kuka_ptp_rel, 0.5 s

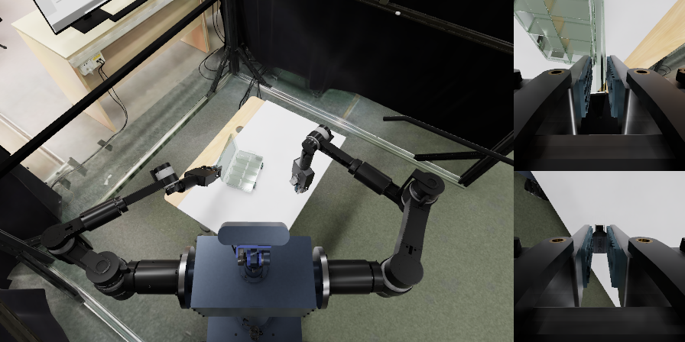R joints -2 65 -73 88 88 -72, 450 -195 97, 0 0 -100, 87 49 0, 12. L joints 7 30 -116 124 -47 -54, 529 166 151, 65 -32 -69, 31 94 -15, 13. Camera -182 -7 1366, 50 0 -87, 0 -100 0

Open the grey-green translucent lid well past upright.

R: GRIP(5.4)
L: PTP_REL {A1 2.67, A2 -5.93, A3 5.98, A4 -19.91, A5 11.08, A6 23.39}
L: GRIP(8.9)
